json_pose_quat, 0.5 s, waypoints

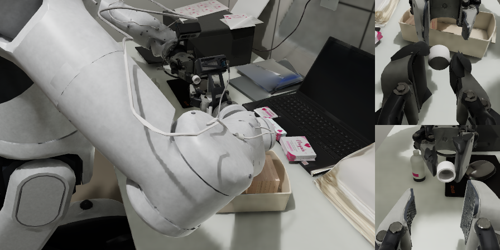R 349 8 170, 0 100 0, 100 0 0, 45. L 356 66 170, 1 -100 -5, -100 -1 2, 19. Camera 58 -647 551, 30 76 -58, 93 -36 0
{"right": {"position": [0.349, 0.008, 0.170], "rotation": [0.500, -0.498, -0.500, -0.502], "gripper": 0.045}, "left": {"position": [0.356, 0.066, 0.170], "rotation": [0.491, 0.519, -0.505, 0.483], "gripper": 0.019}}

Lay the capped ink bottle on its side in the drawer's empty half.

{"right": {"position": [0.276, 0.047, 0.141], "rotation": [0.394, -0.598, -0.418, -0.559], "gripper": 0.065}, "left": {"position": [0.362, 0.095, 0.170], "rotation": [0.350, 0.699, -0.560, 0.276], "gripper": 0.000}}
